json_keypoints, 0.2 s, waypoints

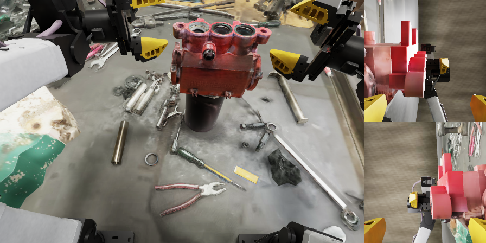R 358 -175 357, 55 83 -1, -3 1 -100, 77. L 385 68 355, 19 -98 -1, 3 -1 100, 76. Camera 33 21 546, 54 -1 -84, 2 -100 2
{"right": {"points": [292.0, -275.1, 358.1, 360.0, -175.9, 406.1, 357.0, -174.5, 308.7]}, "left": {"points": [362.8, 186.1, 356.4, 386.6, 67.9, 403.2, 383.9, 68.5, 306.8]}}

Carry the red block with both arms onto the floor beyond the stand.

{"right": {"points": [300.3, -262.5, 357.6, 371.3, -165.7, 406.7, 369.3, -164.3, 308.1]}, "left": {"points": [361.5, 171.0, 356.2, 390.3, 54.0, 403.7, 388.7, 54.6, 306.3]}}
